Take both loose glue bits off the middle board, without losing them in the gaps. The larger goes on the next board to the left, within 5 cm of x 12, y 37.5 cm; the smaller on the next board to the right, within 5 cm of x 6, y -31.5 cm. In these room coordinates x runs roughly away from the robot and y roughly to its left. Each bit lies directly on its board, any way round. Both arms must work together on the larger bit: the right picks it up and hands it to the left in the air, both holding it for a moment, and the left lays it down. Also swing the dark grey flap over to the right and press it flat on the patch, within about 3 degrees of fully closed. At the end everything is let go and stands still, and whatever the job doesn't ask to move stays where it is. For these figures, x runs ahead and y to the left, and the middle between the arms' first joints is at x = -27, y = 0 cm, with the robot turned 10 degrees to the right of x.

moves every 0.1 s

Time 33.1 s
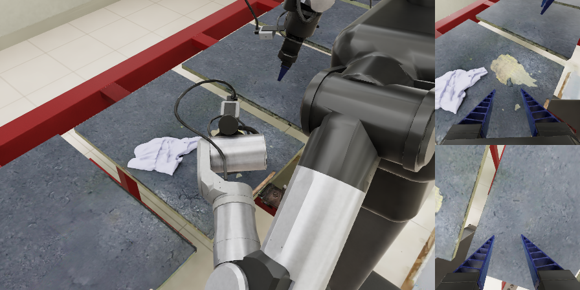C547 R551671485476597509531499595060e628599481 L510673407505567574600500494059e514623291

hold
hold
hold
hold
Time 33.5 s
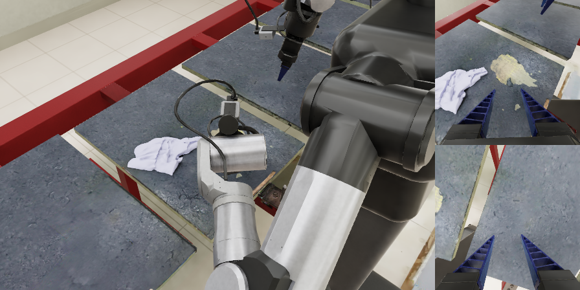C547 R551671485476597509531499595060e628599481 L510673407505567574600500494059e514623291

done
